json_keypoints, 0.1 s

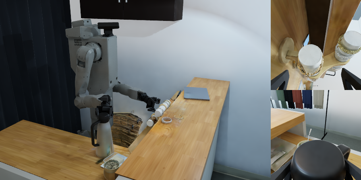R 359 -617 269, 39 -91 -14, -92 -40 1, 71. L 550 -58 136, 78 -61 -15, 17 -2 99, 78. Base. Head -60 42. Camera 1037 -1832 960, -33 88 -34, 94 35 0
{"right": {"points": [311.7, -508.1, 286.0, 400.5, -599.1, 268.5, 317.1, -635.3, 269.7]}, "left": {"points": [456.8, 15.1, 153.5, 558.8, -58.7, 184.2, 542.2, -56.8, 87.5]}, "base": [0.0, 0.0, 0.000], "head": [-1.043, 0.728]}

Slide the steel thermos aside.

{"right": {"points": [296.3, -508.3, 286.8, 372.7, -602.6, 269.3, 328.5, -625.4, 269.7]}, "left": {"points": [456.8, 15.2, 153.4, 559.0, -58.6, 185.0, 542.1, -56.6, 86.7]}}
